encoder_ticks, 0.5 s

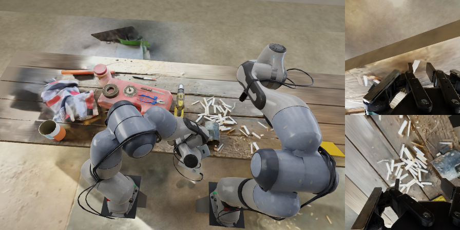R joints -1 -9 -3 -120 0 111 -61, 501 -347 338, -1 1 -100, -83 56 1, 78. L joints -29 22 -27 -139 103 155 -128, 271 -124 23, 45 -19 -88, 39 92 0, 32. Camera -96 30 1200, 46 2 -89, 8 -100 2
2031,1941,2010,680,2049,3310,1358,78,1716,2298,1735,466,3221,3813,587,32

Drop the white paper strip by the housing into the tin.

2031,1941,2010,680,2049,3310,1358,78,1710,2326,1739,489,3236,3795,574,32
